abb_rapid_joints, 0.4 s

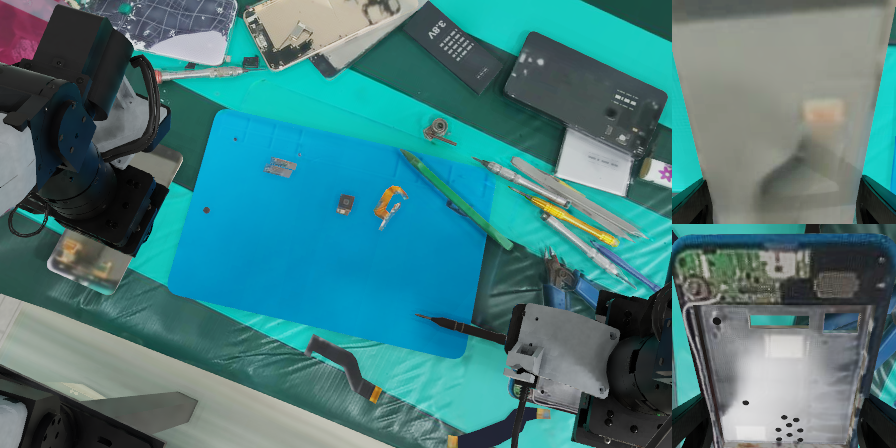R joints 7 88 62 -65 0 -92, 250 -200 83, -2 0 -100, 99 16 -2, 73. L joints 8 85 48 -57 0 7, 209 259 37, -7 -1 -100, 1 -100 1, 69. Camera 154 13 750, 18 7 -98, 40 -91 1
T_ROB_R: MoveAbsJ [7.2,87.9,62.0,-65.2,0.0,-92.1], vmax, fine, tool0;
T_ROB_R: g_MoveTo 72.7;
T_ROB_L: MoveAbsJ [8.1,84.7,47.8,-57.1,0.2,7.5], vmax, fine, tool0;
T_ROB_L: g_MoveTo 69.5;

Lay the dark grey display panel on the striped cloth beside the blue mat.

T_ROB_R: g_MoveTo 69.4;
T_ROB_L: MoveAbsJ [8.1,85.3,44.6,-50.3,-0.5,8.3], vmax, fine, tool0;
T_ROB_L: g_MoveTo 66.1;
